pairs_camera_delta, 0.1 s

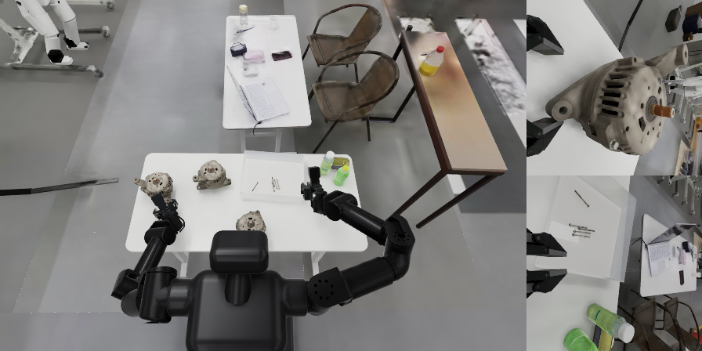R 202 47 1376, -13 -26 96, 99 -13 10, 18. L -506 155 1496, -45 -25 86, 81 -51 28, 82. Camera 1430, 3 -49 -87

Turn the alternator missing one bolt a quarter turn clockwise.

R: position x=+0 y=+0 z=+0 rotation rx=+0.0 ry=+0.1 rz=+0.1 grip=+1 | L: position x=-41 y=+17 z=-8 rotation rx=+0.0 ry=+1.8 rz=+6.5
